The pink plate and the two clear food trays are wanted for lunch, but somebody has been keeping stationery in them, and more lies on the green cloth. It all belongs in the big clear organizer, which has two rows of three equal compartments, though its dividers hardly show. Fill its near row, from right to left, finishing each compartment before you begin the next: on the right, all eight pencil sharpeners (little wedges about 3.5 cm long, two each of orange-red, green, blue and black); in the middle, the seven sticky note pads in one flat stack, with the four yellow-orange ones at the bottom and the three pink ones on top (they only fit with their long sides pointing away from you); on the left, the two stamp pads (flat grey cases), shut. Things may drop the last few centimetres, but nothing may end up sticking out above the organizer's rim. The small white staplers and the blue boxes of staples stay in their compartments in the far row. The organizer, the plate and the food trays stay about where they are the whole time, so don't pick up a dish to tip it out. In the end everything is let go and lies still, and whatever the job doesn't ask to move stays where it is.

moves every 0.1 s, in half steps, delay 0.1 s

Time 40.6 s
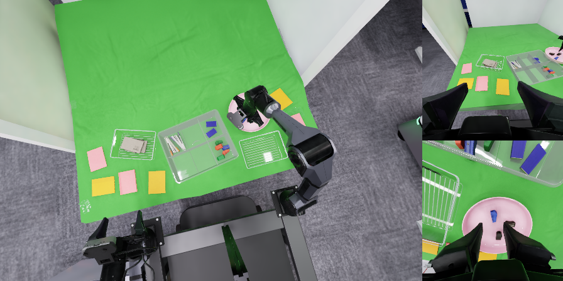C577 R539707323501600501433500574040 L429662224481552584598503520100

R500526508
R494510505
R493504504
R493504504
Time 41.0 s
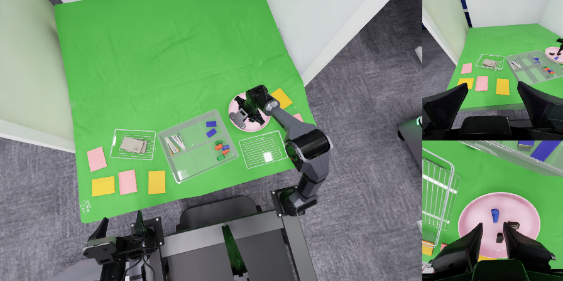C577 R541711325502600500432501573040 L429662224481552584598503520100

R494506503
R496506501
R497504500
hold
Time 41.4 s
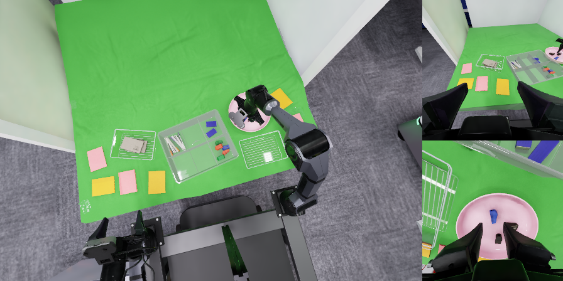C577 R540711325500600500431500573040 L429662224481552584598503520100

hold
hold
R501512499500506500500
R501524499500510500500
R501538499500516500500
